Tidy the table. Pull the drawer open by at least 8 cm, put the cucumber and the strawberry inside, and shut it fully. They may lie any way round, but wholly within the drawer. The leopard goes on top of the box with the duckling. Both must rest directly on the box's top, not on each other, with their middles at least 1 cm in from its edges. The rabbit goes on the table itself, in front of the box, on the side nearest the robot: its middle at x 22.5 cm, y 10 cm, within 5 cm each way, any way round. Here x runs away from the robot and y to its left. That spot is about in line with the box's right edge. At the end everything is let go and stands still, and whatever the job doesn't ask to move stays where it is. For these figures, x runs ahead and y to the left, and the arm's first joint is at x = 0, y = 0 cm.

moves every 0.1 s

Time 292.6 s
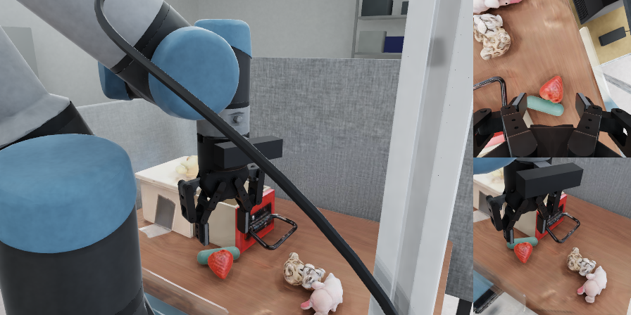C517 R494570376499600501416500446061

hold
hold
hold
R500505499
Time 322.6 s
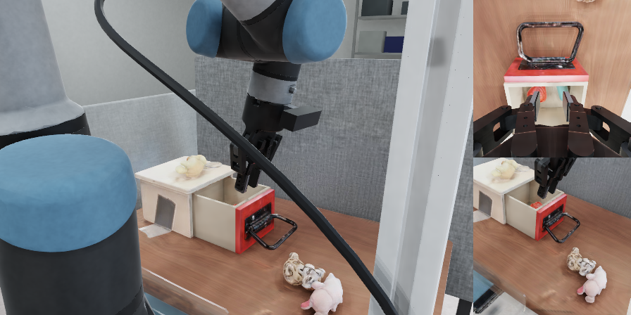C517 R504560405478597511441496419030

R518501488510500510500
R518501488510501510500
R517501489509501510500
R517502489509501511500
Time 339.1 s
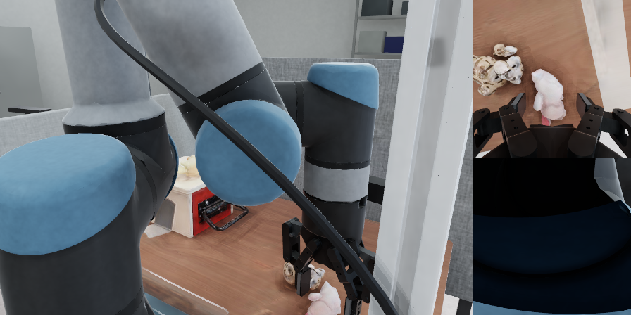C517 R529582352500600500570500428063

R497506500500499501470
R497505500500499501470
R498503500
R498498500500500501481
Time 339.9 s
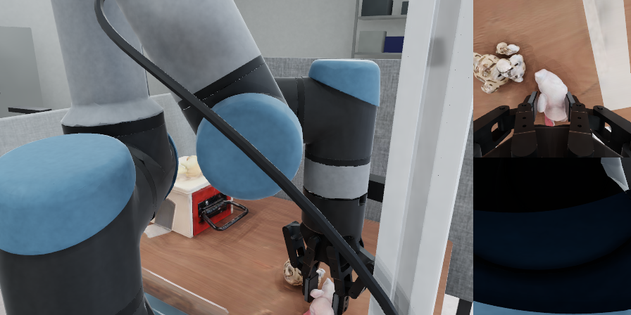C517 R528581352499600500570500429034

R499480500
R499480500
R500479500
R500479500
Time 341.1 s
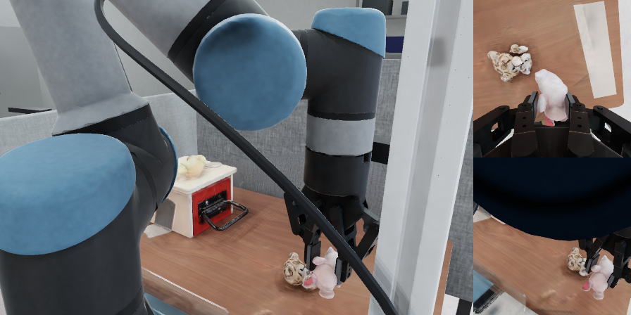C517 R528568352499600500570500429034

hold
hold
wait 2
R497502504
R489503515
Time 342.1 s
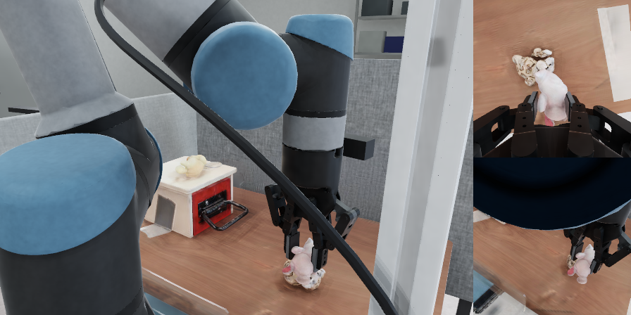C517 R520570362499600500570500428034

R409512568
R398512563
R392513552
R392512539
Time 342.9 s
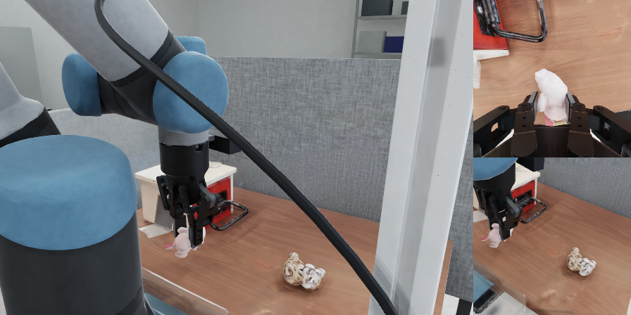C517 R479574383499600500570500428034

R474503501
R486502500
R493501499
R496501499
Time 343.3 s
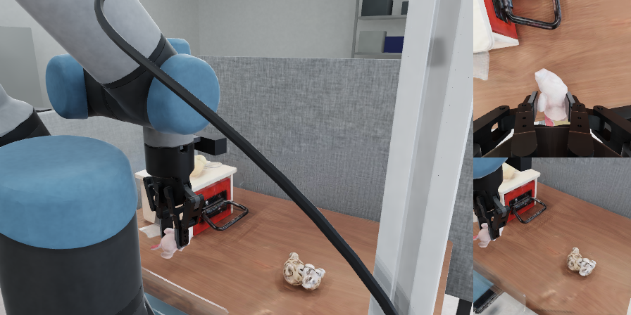C517 R473575384500600500570500428034

R497501499
R498501499
hold
hold
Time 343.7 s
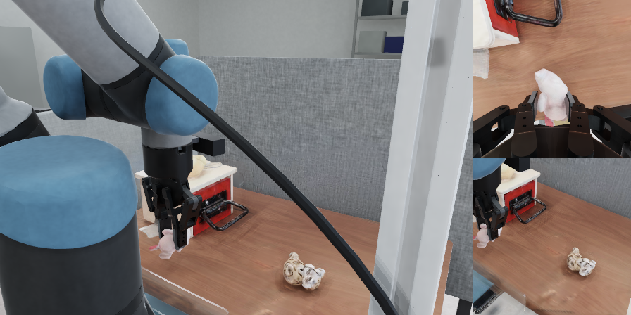C517 R472575383499600500570500428034

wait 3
R500505501
R500511501
R500515500
R500518500
R500517500
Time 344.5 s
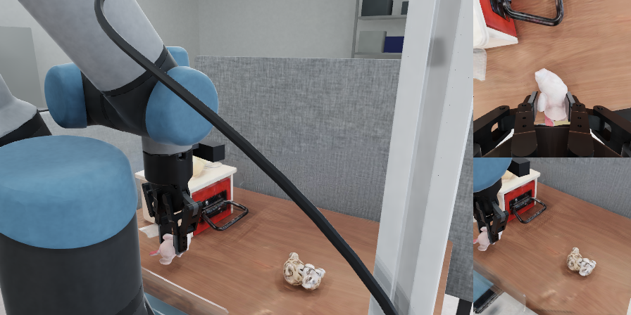C517 R472578384500600500570500428034

R500515500
R500513499
R500511499
R500508499499500500532
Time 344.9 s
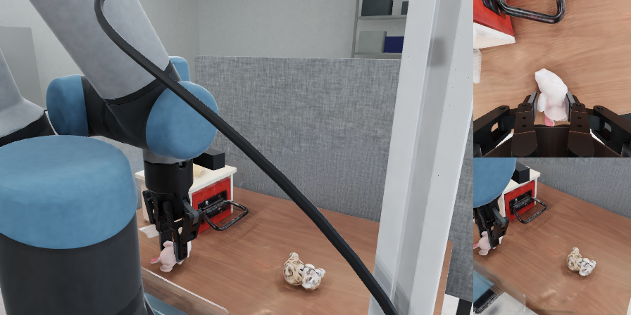C517 R472581384500600500570500429034

R500506499499500500532
R500504500499500500532
R500503500500500500532
R500497499500500500521
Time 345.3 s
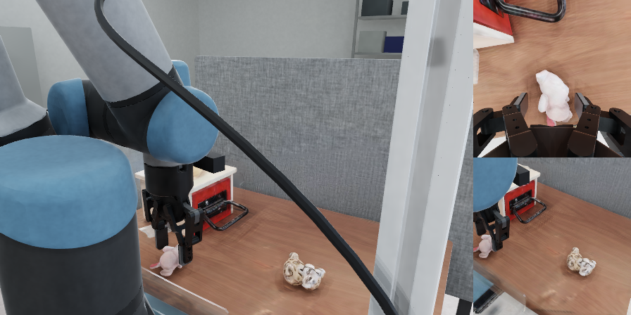C517 R472582384500600500570500429062

R500492499500500500507
R500487499
R500483500
R501481501
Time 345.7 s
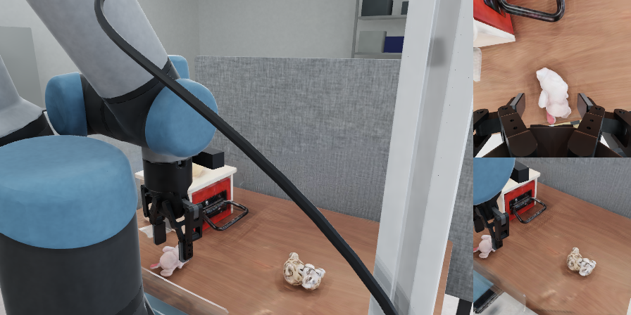C517 R472580383499600500570500429065

R501479501
R501479501500500500507
R501479501500500500507
R501479501500500500520
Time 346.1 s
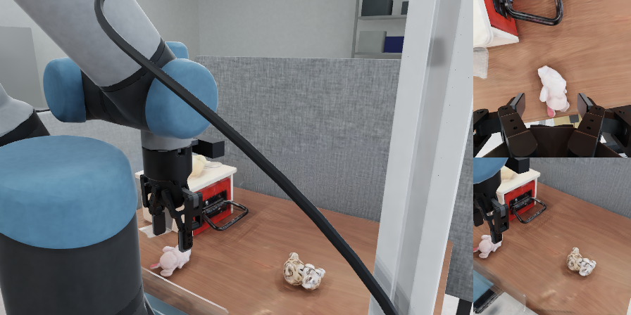C517 R472576383499600500570500429065

R501478501500500500520
R501483501500500500515
R501488501500500500513
R501492501
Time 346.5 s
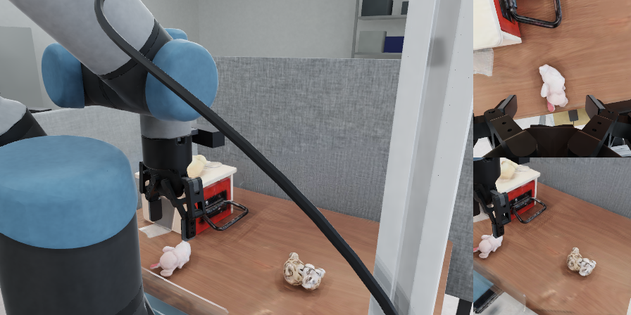C517 R472572383499600499570500429085

R501495501
R501497501
R501498501
hold
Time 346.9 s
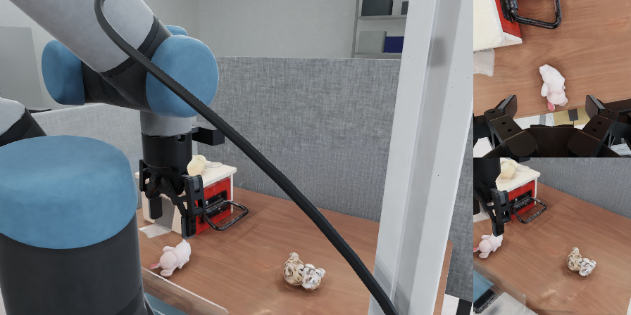C517 R472571384499600499570500429085

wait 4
R502500500
R509500501500498500500
R521499502500496500500
R534498502500494500500
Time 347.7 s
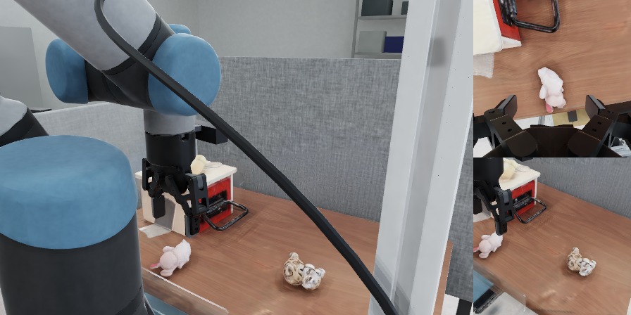C517 R474571384499600500571500430085

R549498502500492500500
R561498500500490500500
R572499496500488500500
R580500490500487500500
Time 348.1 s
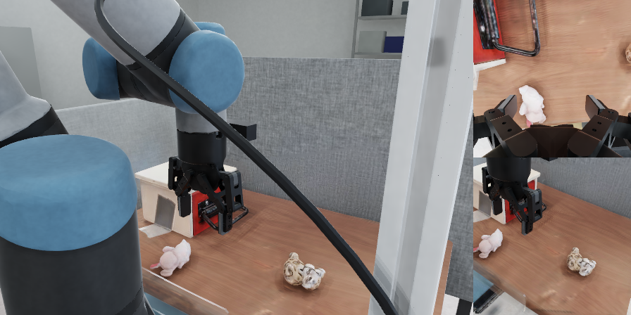C517 R488570384499600500576500435085

R584500484500486500500
R585501478500486500500
R583502472500487500500
R577503469500487500500
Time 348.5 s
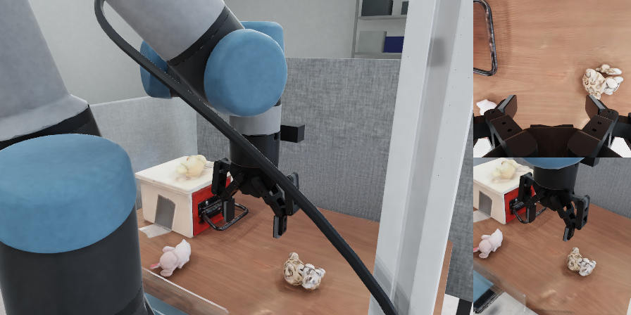C517 R505570381499600500582500443085

R568504468500489500500
R555504470500491500500
R541503476500493500500
R526502484500496500500
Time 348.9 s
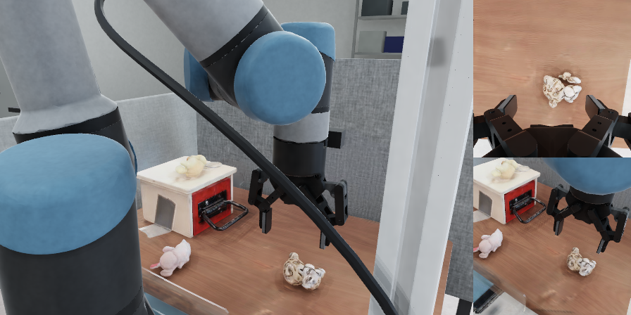C517 R522571373499600500587500452085

R515502490
R508501495
R504501497
R502501499
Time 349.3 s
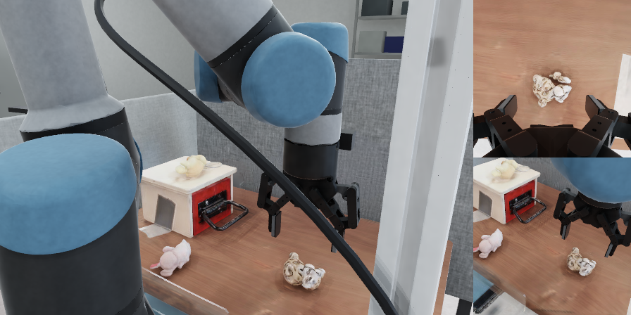C517 R524571371499600500588500453085

hold
hold
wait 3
R500505499500501500500
R500511499500503500500
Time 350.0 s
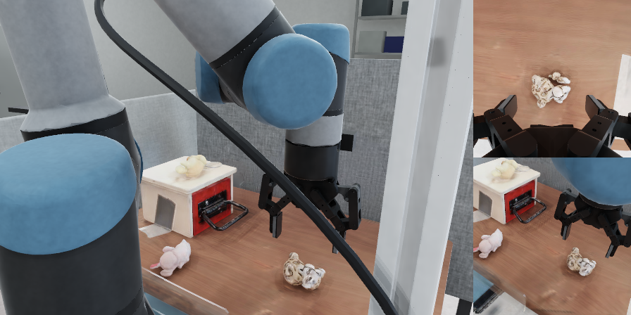C517 R525571371500600500588500453085

R500516499500503500500
R499520499500503500500
R499522499
R498523499
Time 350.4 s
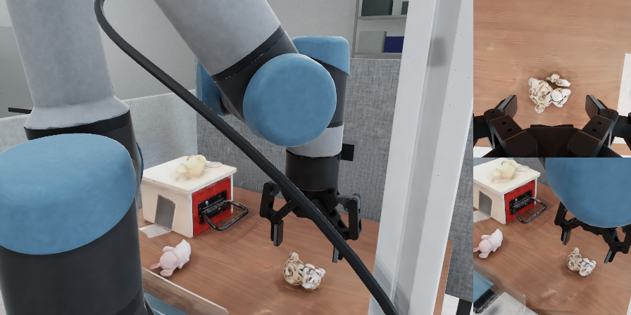C517 R525575371500600500587500451085

R498523499
R498524499
R498521499
R498518499
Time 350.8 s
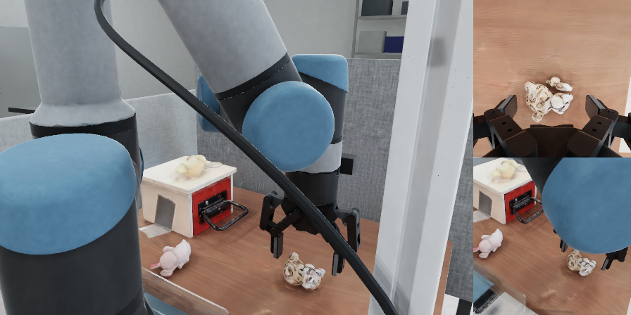C517 R525581371500600500587500450085

R498515499
R498512499
R498509500500500500472
R497506500500500500472
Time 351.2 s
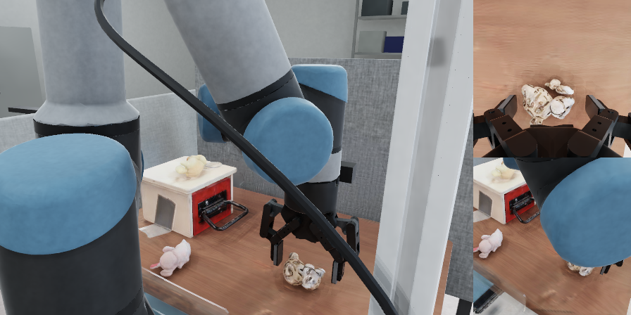C517 R525583371500600500587500450085

R497504500500500500472
R497503500
R497497500500500501484
R497492500
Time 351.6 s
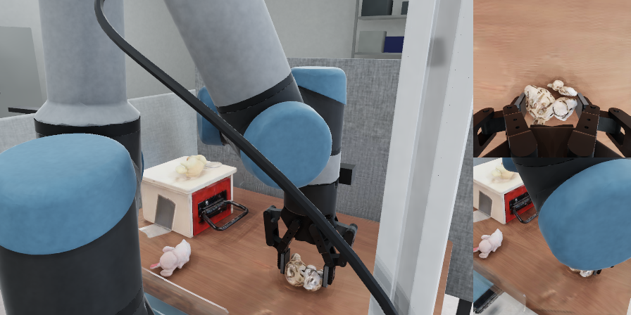C517 R525584371500600500587500450058

R498487500
R499483500
R500481500
R500479500
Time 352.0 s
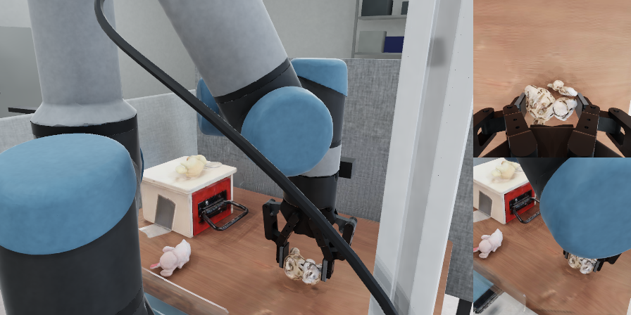C517 R525581370499600500587501450057

R500479500
R500479500
R500478500
R500478501
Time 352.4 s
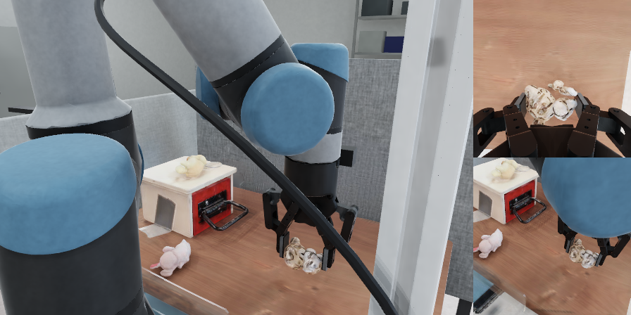C517 R525576370499600500587501450057

R501483501
R501488501
R501493501
R500496501
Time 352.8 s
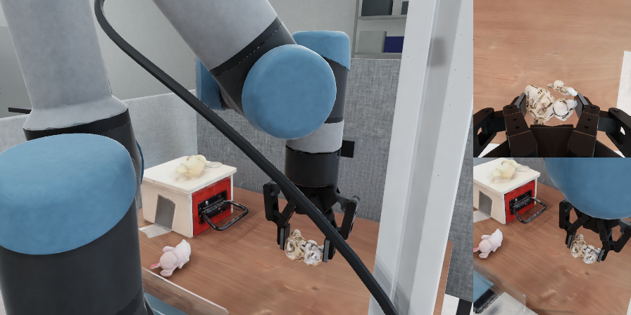C517 R525573370499600500587501450057

R500497501
R500498500
hold
hold
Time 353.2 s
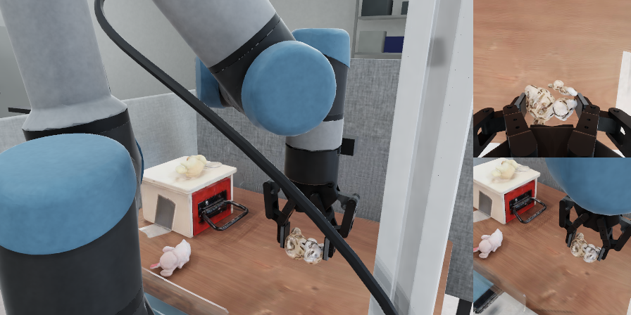C517 R525572371499600500587501450057

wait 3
R499499503500498500500
R497496512500493500500
R492490527500484500500
R485484544500473500500
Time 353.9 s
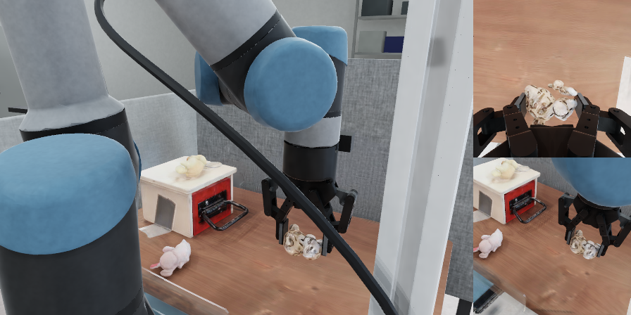C517 R524571373500600500589500455057

R475477561500462500500
R463470576499452500500
R448464587499444500500
R432458594499439500500
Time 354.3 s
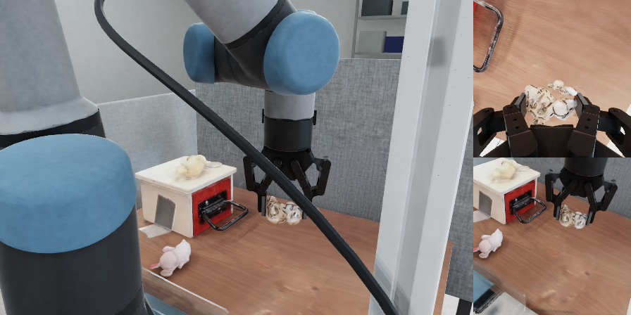C517 R517564390500600500600500490057

R417454595500435500500
R431464572500449500500
R421463567500448500500
R412462561500448500500
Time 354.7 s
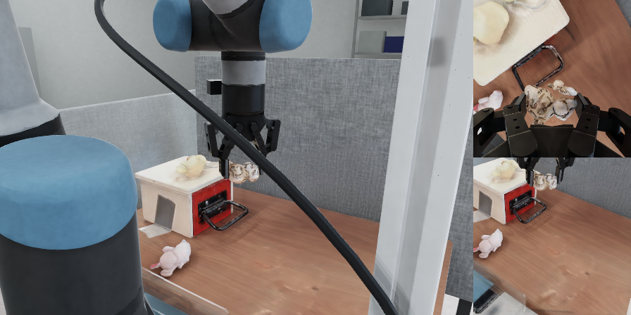C517 R502556408500600500595500532057

R401459557500446500500
R395458551499446500500
R398461541499450500500
R410467530499458500500
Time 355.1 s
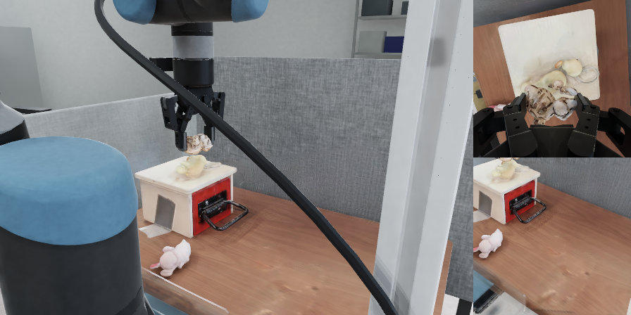C517 R479546422500600500572500570057

R431475519499468500500
R455484511500479500500
R474491505500488500500
R486496503500494500500
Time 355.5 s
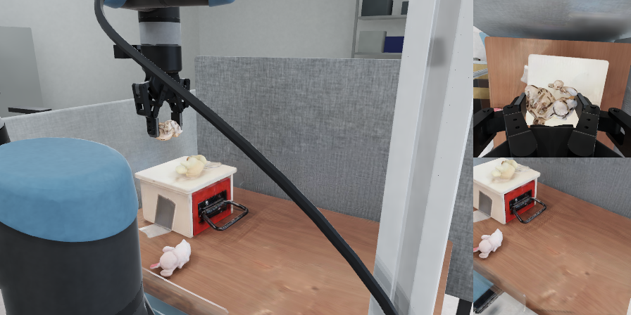C517 R463540427500600500552500586057

R493498501
R497499501
R498500500
hold
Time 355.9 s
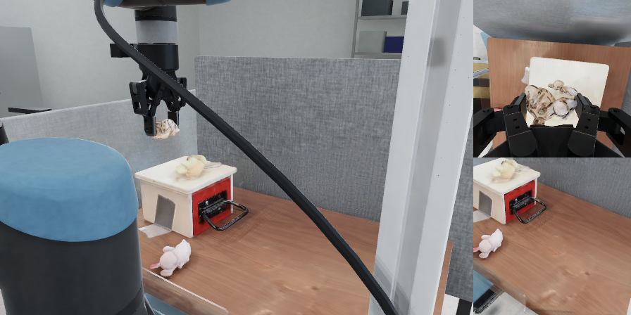C517 R462539427500600500550500587057

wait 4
R501506500
R501511500
R501516500
R500520500
R500522499
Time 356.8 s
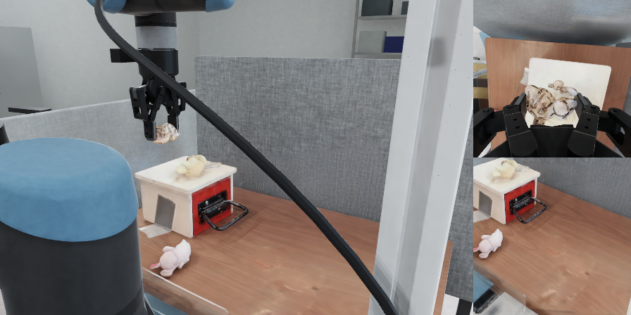C517 R462542427500600500550500587057

R500523499
R500524499
R500524499
R500524499
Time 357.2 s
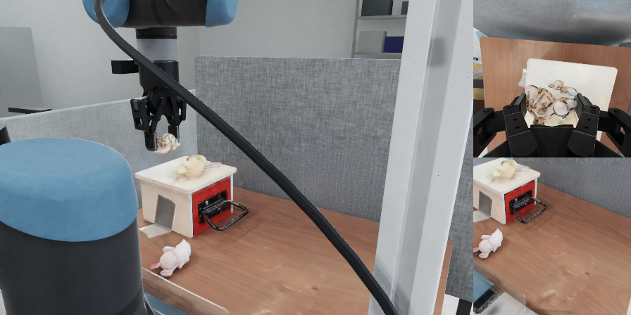C517 R462548427500600500550500587057

R500524499
R500523499
R500523499
R500520499
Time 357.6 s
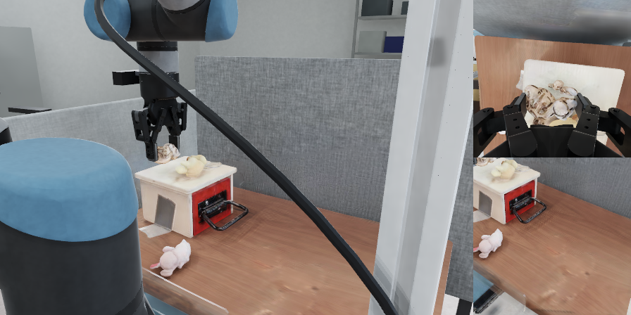C517 R462553427500600500550500587057

R500517499
R500514499
R500512499
R500509499500500500519
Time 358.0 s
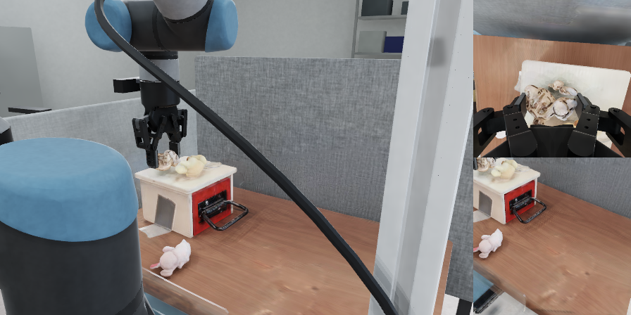C517 R462556427500600500550500587057

R500507499500500500519
R500505499500500500519
R500503499499500500519
R500497499499500500509
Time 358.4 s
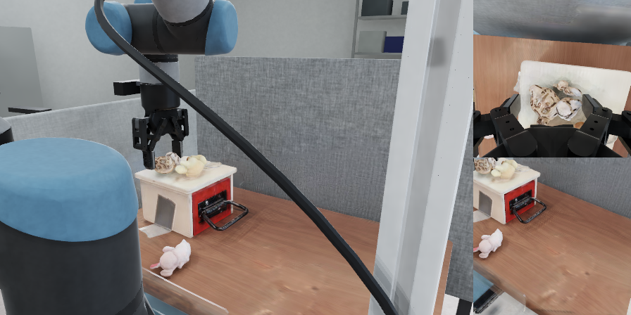C517 R462557427500600500550500587076

R500492499
R500486499
R500482499
R501479500
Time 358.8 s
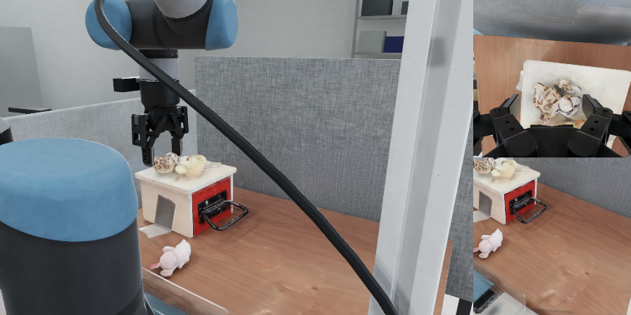C517 R461555427500600499550501587077

R501477500
R501477500
R501476501
R501476501
